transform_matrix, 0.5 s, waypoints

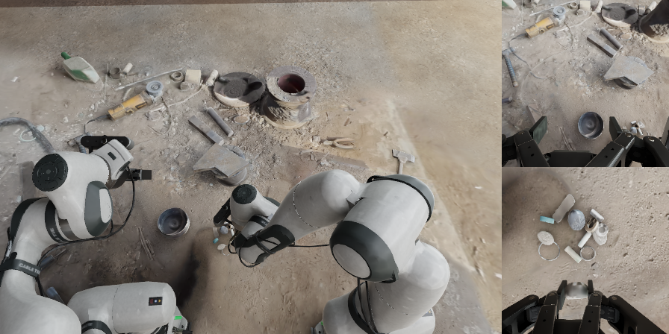R 285 31 62, -2 3 -100, 85 -53 -4, 34. L 355 356 400, 51 -1 -86, -1 -100 1, 89. Camera -95 -26 1170, 53 4 -85, 4 -100 -2
right matrix: 0.533 0.846 -0.024 0.285 0.846 -0.532 0.032 0.031 0.014 -0.038 -0.999 0.062; gripper: 0.034
left matrix: 0.862 -0.005 0.507 0.355 0.000 -1.000 -0.010 0.356 0.507 0.008 -0.862 0.400; gripper: 0.089

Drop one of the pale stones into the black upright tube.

right matrix: 0.531 0.847 -0.028 0.304 0.847 -0.531 0.029 -0.098 0.010 -0.039 -0.999 0.111; gripper: 0.000
